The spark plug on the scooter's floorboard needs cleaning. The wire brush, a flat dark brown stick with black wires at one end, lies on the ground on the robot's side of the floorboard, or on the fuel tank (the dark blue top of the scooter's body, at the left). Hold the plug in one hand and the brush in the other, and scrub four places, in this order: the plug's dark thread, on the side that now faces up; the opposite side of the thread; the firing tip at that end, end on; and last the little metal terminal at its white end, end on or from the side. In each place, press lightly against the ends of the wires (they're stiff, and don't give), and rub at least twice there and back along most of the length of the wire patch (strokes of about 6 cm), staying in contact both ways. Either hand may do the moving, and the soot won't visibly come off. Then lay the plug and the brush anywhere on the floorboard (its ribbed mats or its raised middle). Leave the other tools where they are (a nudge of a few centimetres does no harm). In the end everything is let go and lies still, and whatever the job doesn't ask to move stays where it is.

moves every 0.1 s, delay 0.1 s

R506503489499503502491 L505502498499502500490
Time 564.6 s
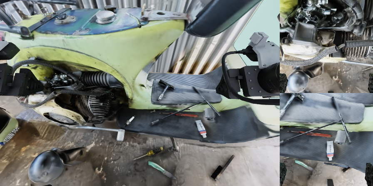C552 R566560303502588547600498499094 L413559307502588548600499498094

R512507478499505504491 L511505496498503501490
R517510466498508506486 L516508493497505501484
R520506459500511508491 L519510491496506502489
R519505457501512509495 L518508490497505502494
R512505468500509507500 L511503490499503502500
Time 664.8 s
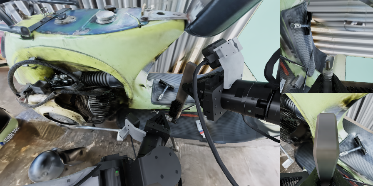C552 R527552299450553569582502558011 L514583296535521591509402519011

R507532488490499490490 L499491501501499496490
R507535489489499490490 L499492501501499497490
R507536489489499489490 L499492501501499497490
R507537488488498489490 L499493501
R507538488488498489490 L499493501
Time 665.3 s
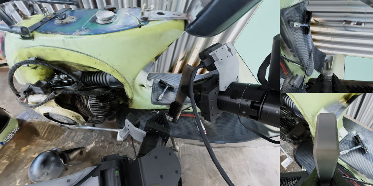C552 R527554300451554568582502557011 L515582296535521591508402519011

R507536488488498489490 L499494501
R507534488489499490490 L499494500
R508533487489499490490 L500494500
R508533487489499490490 L500494500
R508531487489498490490 L499496501
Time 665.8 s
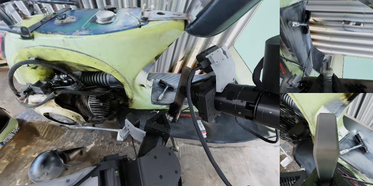C552 R526555300451555568582502557011 L515581296536520591506402519011

R508530487489498489490
R509530487489499489490
R510528486490499490490
R511523486491499491490 L500502500
R510519487492500492490 L499502501
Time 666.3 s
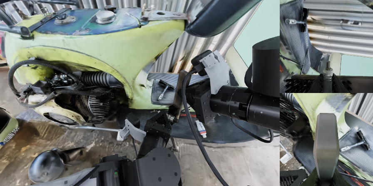C552 R526558300452558566581501558011 L515580296537519591504402519011

R509516488493500493490 L498502502
R509514489494500494490 L498501502
R508513490494500494490 L497501503
R507511491495500495490 L496500504
R506509492496500496490 L495500504
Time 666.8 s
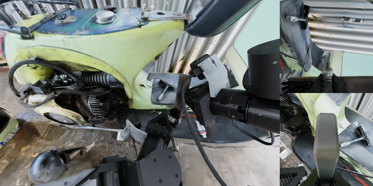C552 R527561298455563563581500558011 L516581295539520590506402519011

R503502497 L496500504
R501499499 L495500504
R501498499 L496500504
R501498499 L496500504
R501499499 L496500504
R501498499 L496500504
L496500504
R500498499 L497501503
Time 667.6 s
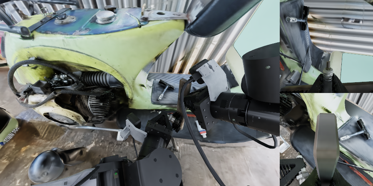C552 R528563297457565562582499558011 L516580295538519591505402519011

R500497499 L498502502
R500497499 L498502502
R499497499 L498502502
R500498499 L498502502
R500498500 L498502502
R499498500 L498502502
R499498500 L498502501
R499498500 L498502501
R499498500 L498502501
R495485505503499503490 L498502501
R491472511506499505490 L498502501
R492456509509499508490 L498503501
R493445506511499510490 L498507500499501503490
R496448501511499510490 L499514498498502506490
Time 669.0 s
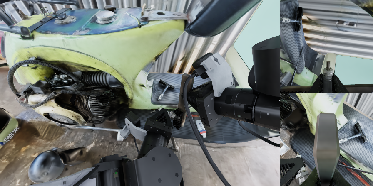C552 R529558298456563564582498557011 L516576296536515592498401517011

R498452498511499510490 L499522497497503510490
R497463501509499509490 L505525492497506511490
R497470505509500508490 L512526485496509511490
R499473515511504506490 L515524483496511509490
R500475520511506505490 L514522485497510508490
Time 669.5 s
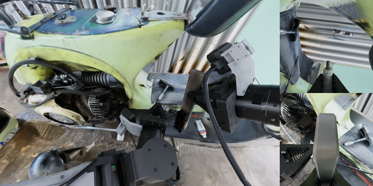C552 R528551292449561560578503563011 L511575300529515595497401516011

R500475522512507505490 L513518487497509506490
R500474523512507505490 L511513491498508504490
R500474523513507505490 L507506495499505502490
R499475522512506505490 L504501498
R499479520511505505490 L502498499
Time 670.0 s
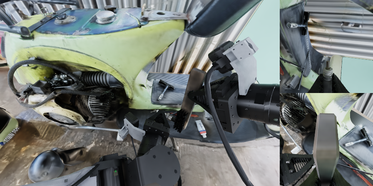C552 R528550292448560561578503563011 L514581297535519592505402519011

R498481518510504504490 L501498500
R498481517510504504490 L500498500
R498481517509504504490 L501498500
R497482516509504504490 L501498500
R497482515509503504490 L501498499
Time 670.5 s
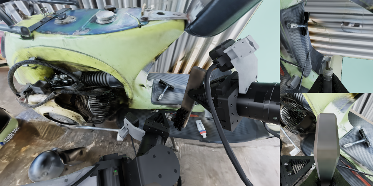C552 R528549293449559562579503562011 L514581297534519592506402519011

R498482514509503504490 L502498498
R498482512508502504490 L503498498
R498483511508502504490 L504499497
R498484511508502504490 L504499497
R498485510507502503490 L504500496
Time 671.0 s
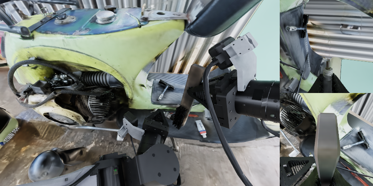C552 R528549294449558563579503561011 L513580298532519593505402518011

R498486509507502503490 L505500496499503500490
R499487508506502503490 L505501496499503500490
R499488508506502503490 L505502495499504500490
R499488508506501503490 L505502495499504501490
R499488507506501503490 L505502495499504501490
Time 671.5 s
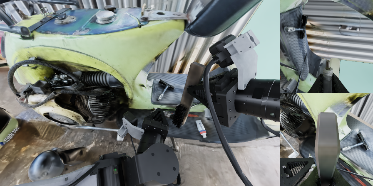C552 R528548294449557564579502561011 L513580298532518593503402518011

R499489507505501502490 L506503495499504501490
R498490506505501502490 L506503494499504501490
R498490506505501502490 L506503494499504501490
R499490506505501502490 L505503494499504501490
R498492503503500502490 L505503495499504501490
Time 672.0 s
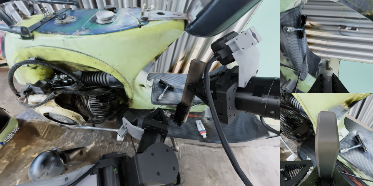C552 R528545297451553569582500558011 L513579298533518593503402518011

R494504492497495501490 L501503498
R493524482489492496490 L492502508500496501490
R494532479486492494490 L490501509500494501490
R495533480486492494490 L490500509500494501490
R497533481486493494490 L491499508500495500490
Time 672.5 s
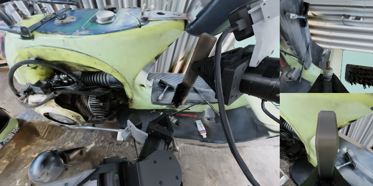C552 R528537302452540578584498554011 L517581294540520590506402519011

R498532482486494494490 L493497506500496499490
R500530484488495494490 L495496503501496499490
R502526487490497494490 L497496501501497499490
R503521491492499495490 L498496501
R504514494494500496490 L500497500
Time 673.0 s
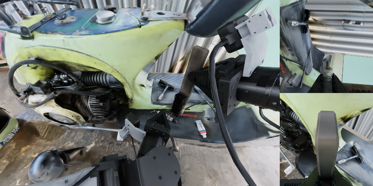C552 R527542298448548571581500559011 L515581296536520591507402519011

R504507497497501498490 L501497499
R503506497497501498490 L502496499
R503505498 L502496499
R502503499 L502496499
L502496500
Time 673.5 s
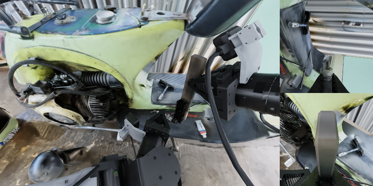C552 R528546297450553568581500559011 L514581296535520592507402519011

R499495502 L502496500
R499494503502500502490 L502496500
R499494503 L502497500
R503495506 L502496500
R508495509 L502497500
R515496514501504502490 L502496500501501499490
R522498517500508502490 L501497501501502500490
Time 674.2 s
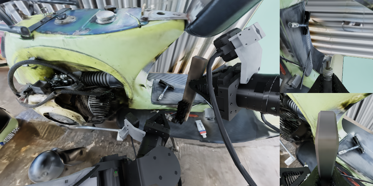C552 R529546297450554568581501558011 L514581296535520592507402519011

R522501515497513503490 L498498502502502503490
R521504511495518504490 L496500502503503506490
R518507506493522505490 L493502503504503508490
R520510504491526504490 L490504505504503509490
R521513501491529504490 L487508506504503509490
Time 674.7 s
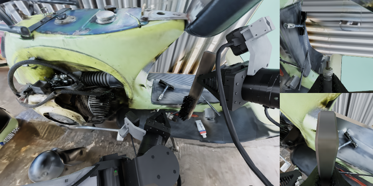C552 R536547301459555572590510543011 L514580297535518592508402516011

R523514500491531503490 L485509506504502509490
R525515499493533502490 L484509506504502509490
R527517499493534501490 L485508506505501509490
R527518499494533500490 L488508503506501509490
R527519499493533500490 L491507500506501509490
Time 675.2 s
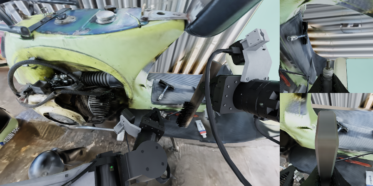C552 R539552299478562575597519513011 L510582300533516593517402511011

R523520501493532501490 L494510501506501509490
R520521503493531502490 L495515503506501509490
R515522506494530503490 L494523510505500510490
R512522508495530504490 L493530516503500510490
R509524510495529504490 L490533522502500510490
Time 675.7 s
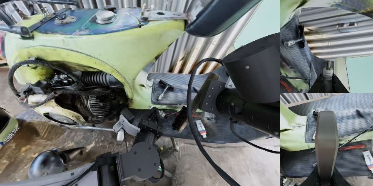C552 R541562300498570571595524479011 L509583302532511594522403504011

R508525511496529504490 L490533523502501509490
R509516507498522501490 L494527515501502507490
R510514506499520500490 L495526511501503507490
R511512505499518499490 L496524508500503506490
R510514506499517498490 L494526509500502507490
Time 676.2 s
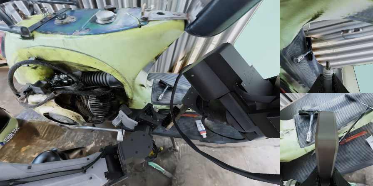C552 R540571303509576565584529455011 L506589309527510596527404502011

R510512505499514496490 L494527508499502507490
R512508504499512495490 L498525502499503507490
R513505503500509494490 L501524499499503506490
R513504502500508493490 L502524497499504506490
R513504502500507493490 L503524496498503506490
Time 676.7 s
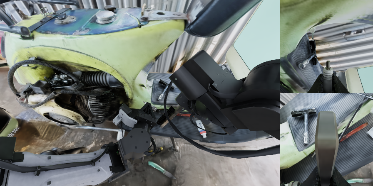C552 R538576305513578561576531443011 L505593313526509596529404502011

R513504502499507492490 L503523495498503506490
R513505502499506492490 L503523494498503506490
R514503502500505491490 L502520496498503505490
R514499501500504492490 L501516495499503505490
R514498501500503492490 L501513495499503504490
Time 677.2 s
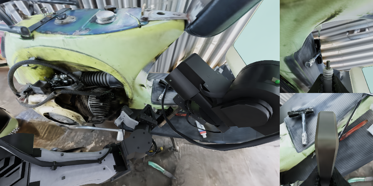C552 R538578305515579559573531439011 L505597313526511596531405502011

R514498501500503491490 L501513495499503505490
R514498501500503491490 L501515495498503505490
R514498501501503491490 L501515495498503505490
R513498501501503493490 L500514496498503505490
R510497500501502495490 L499511497499502504490
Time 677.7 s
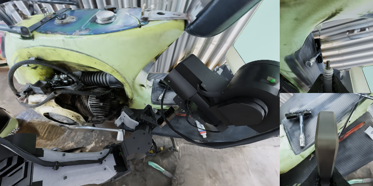C552 R539578305519578559573529438011 L505598313526511596532405502011

R506498500500501497490 L500507498499502503490
R503499500 L501503499
hold
hold
hold
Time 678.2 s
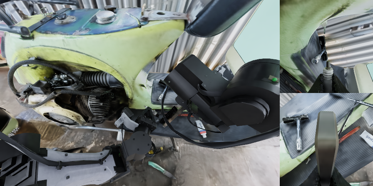C552 R541578305522577559574527438011 L505600312528513595535406503011

hold
L504503496
L508506492499500499490
L511506489
L511503491499500498490
L511486500502498497490
R498499502 L514472507505498496490
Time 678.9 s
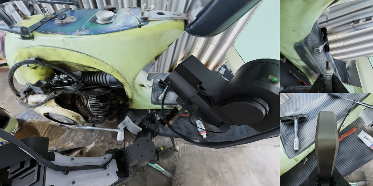C552 R542578305523578558574524438011 L509603308531514594537407502011

R497499502 L520460511507498495490
R496499502 L523453513508498495490
R496499502 L520459511506498495490
R496500501 L516467509505498496490
R496500500 L509480505503499498490
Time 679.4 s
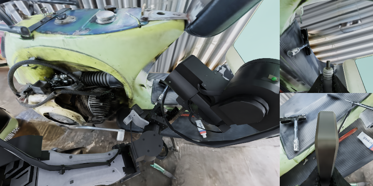C552 R542578305524577559574524438011 L515591311531505595531405495011

R497500500 L506488503
R497501500 L505491503
R497500500 L505491503
R497500500 L505491503
R497500500 L505491503
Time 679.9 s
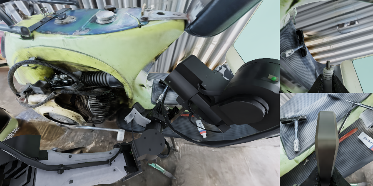C552 R542578305524577559574525438011 L516589312530504595531405494011

R498500500 L505492502
L504494501
L503498500
L503500500
L503500500
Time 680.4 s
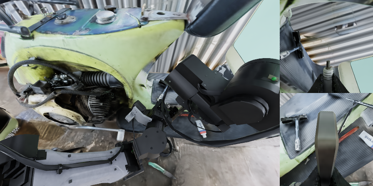C552 R541578305523578559574526437011 L517587313529503596530405494011

L502500500
hold
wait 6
L494510496498501499490
L488519492496501498490
L487520492496501498490
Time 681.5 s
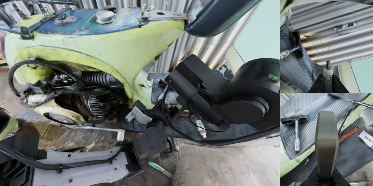C552 R542578305523578559574525437011 L517587313529503596529405494011

L484526491495500501490
R501498502 L482528492495499504490
R501498502503502499490 L481530492495499506490
R501497503503502500490 L481529492496498507490
R501497503503502500490 L482526493496498507490
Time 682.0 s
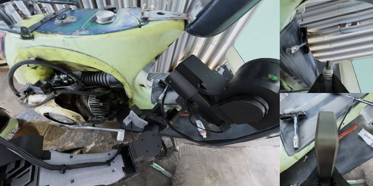C552 R541579305522579557575524438011 L514593311532506595525403498011

R501497503503502499490 L483523494497498507490
R501497503503502499490 L483523494497498508490
R501497503503501499490 L483524494497498509490
R501497503503501499490 L483524494497497509490
R501497503 L482525494497497510490
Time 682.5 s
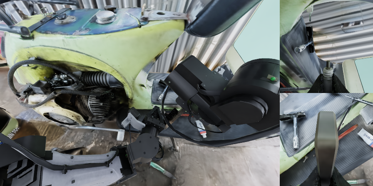C552 R541579304522579557574524437011 L513596310532508594525403499011

R501498503 L483524494497497510490
R501498503 L483524494497497510490
R501499502 L485521494497498510490
R500499502 L485521495497498510490
R500499502 L485521495497498510490
L486521494497498510490
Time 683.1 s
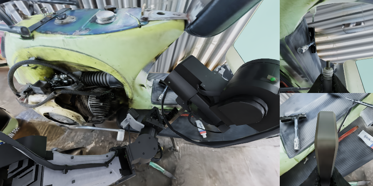C552 R541578305523578559574525438011 L512597310532509594525403500011

L489517495498498509490
L491512496499498508490
L492510496499499507490
R499502499 L495506497499499505490
R499502498 L498501498
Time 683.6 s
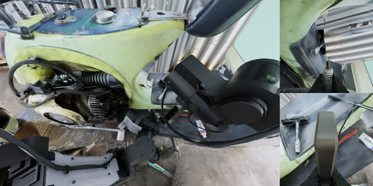C552 R542577306524576560574525438011 L509602309530513595532405503011

R499502498 L500498499
R499502498 L501497499
R499502498 L501497499
R499502498 L501497499
R499501498 L501497500
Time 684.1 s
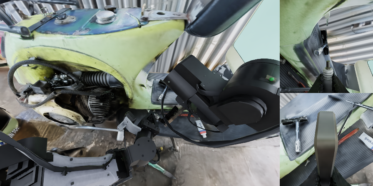C552 R542578306524577560574526437011 L508602309529514595534406504011

R499501499 L501497500
R499501499 L501497500
L501497500
L501497500
L508486504503500499490
L515475508505500499490
L522462511507500498490
R499501499 L528451514509501494490
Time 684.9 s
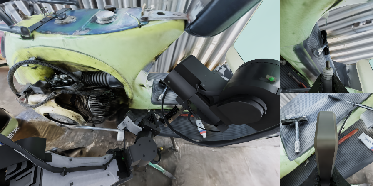C552 R542577306525576560574525437011 L509602309528515595538408503011

R497502498 L528449513509501490490
R497502498 L525451511508502487490
R497502498 L519463508506502488490
R497501498 L515471506505502488490
R498501499 L513475505504503488490
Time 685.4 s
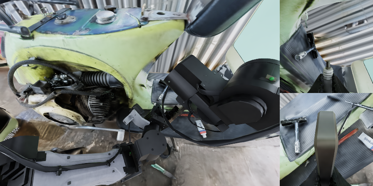C552 R542578306525576559573526437011 L514593312527510596541409498011

R498501499 L513475505504503488490
R498501499 L513475505504503488490
L513475505504503488490
L512477504503502488490
L509483503503502489490
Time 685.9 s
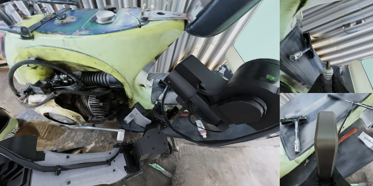C552 R542578305524577559574525437011 L515591312527508596539408496011

L506489501502502491490
L503495500501501494490
L502497500500501496490
L502499500
L501499499
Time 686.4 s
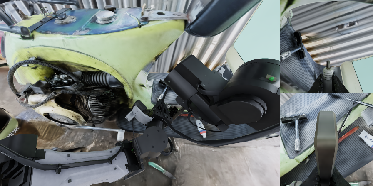C552 R541578305523578559573526437011 L517587313529504596533406494011

L501500499
hold
L495511496498500500490
L490521493497500500490
L488523493497500501490
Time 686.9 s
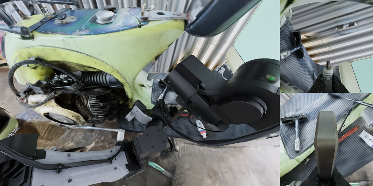C552 R541578305523578559573526437011 L517587313529504596530405495011

L485530491495500503490
R503499501 L483535491494500507490
R504499502 L482538491494499509490
R505498502 L482540491494499512490
R506498503 L482542491494499515490
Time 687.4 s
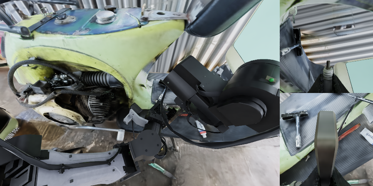C552 R540579305521579558574526438011 L515589312531502595520402495011

R506497503502502498490 L483541492494499516490
R505497502 L483542493493498517490
R505498502 L482543493493498519490
R504498502 L481545493493498520490
R504498502 L480547492493498521490
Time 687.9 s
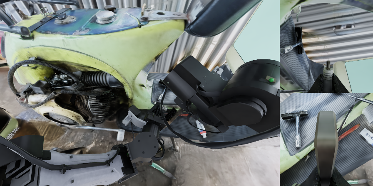C552 R540578305521579558574525438011 L514590311532502595517402496011

R503498502 L480546493493497521490
R502499502 L480543494494497521490
L481542495494497520490
L481541495494497520490
L481541495494497521490
L481541495494497521490
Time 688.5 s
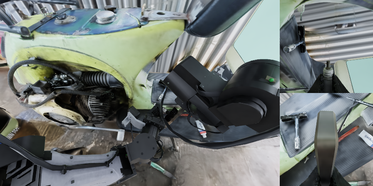C552 R541578305523578559574525438011 L514592310533503594518402497011

L483537496494497520490
R499501499 L488528498496497516490
R498501498 L492520499497497513490
R497501498 L494516499497498511490
R497501497 L495513500498498509490
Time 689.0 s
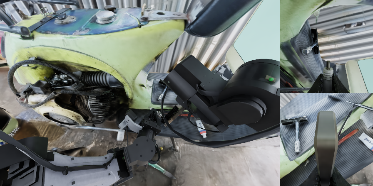C552 R542578306524576560574525438011 L510598309531509595528404500011

R497501498 L496511500498499507490
R497501498 L497506500499499504490
R497501498 L499503500
R497501498
R497501498
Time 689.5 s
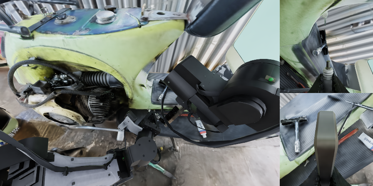C552 R542578306525576560574525437011 L509602309528513595536407503011

R497501498
R498501498
R498501499
R498501499
R498501499
R498501499
R498501499
R498501499
R498501499
R498501499
hold
L507486504502500498490
L514474507505501497490
L521463510506501496490
L527453512508501494490
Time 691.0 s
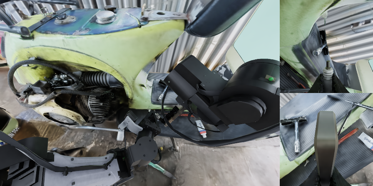C552 R542578306524577559573525437011 L509601309528514595538408502011

L527451512508501491490
L524454510507502490490
L518464506506503490490
L515471504505503491490
L513474503504503490490
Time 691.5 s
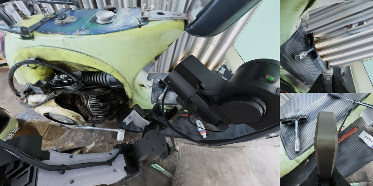C552 R542578306524577559573526437011 L514594312526509596539408498011

L513474503504503490490
L513474503504503490490
L513474503504503490490
L512476503503503490490
L508480501503503491490
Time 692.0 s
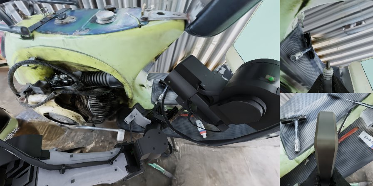C552 R542578305524577559573525437011 L515592312526508596538408497011

L506484500502503492490
L506485500502503492490
L506486500502503493490
L504489500501502494490
L502493499501501496490
